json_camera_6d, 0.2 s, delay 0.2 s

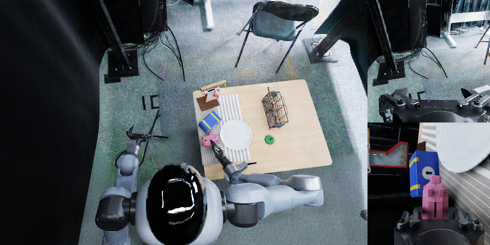R 169 126 1371, -45 -65 61, 18 60 78, 50. L -244 24 1331, 9 -61 79, 99 12 -2, 103. Camera 1393, 1 -31 -95
{"right": {"position": [0.169, 0.126, 1.371], "rotation": [0.877, -0.457, 0.152, 0.179, 0.603, 0.778], "gripper": 0.050}, "left": {"position": [-0.244, 0.024, 1.331], "rotation": [0.082, -0.784, -0.615, 0.992, 0.121, -0.021], "gripper": 0.103}}

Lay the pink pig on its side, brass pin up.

{"right": {"position": [0.168, 0.129, 1.379], "rotation": [0.877, -0.455, 0.157, 0.176, 0.608, 0.774], "gripper": 0.062}, "left": {"position": [-0.244, 0.024, 1.331], "rotation": [0.082, -0.784, -0.615, 0.992, 0.121, -0.021], "gripper": 0.103}}
